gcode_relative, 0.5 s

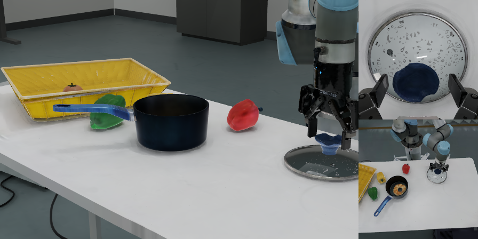R 278 404 48, 0 0 -100, 34 -94 0, 86. Camera 835 1411 479, -23 -92 -32, -97 24 -1

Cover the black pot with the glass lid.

G91 G1 X0.1 Y0.7 Z-1.0 A0.0 B0.0 C0.0 S81.9
